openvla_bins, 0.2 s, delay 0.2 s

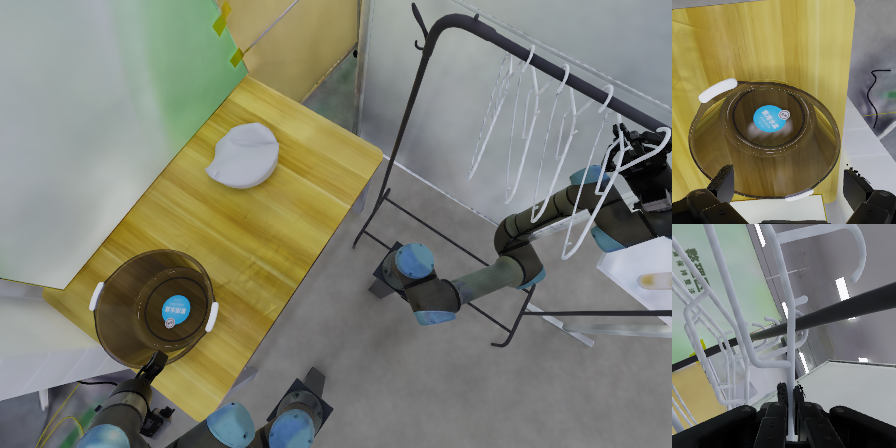R 597 -195 691, -70 -65 -29, 57 -27 -77, 6. L -450 346 770, -34 0 94, -62 75 -23, 88. Camera 1239, 0 -28 -96

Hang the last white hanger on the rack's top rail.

132 120 127 128 128 128 0 128 128 128 128 128 128 255
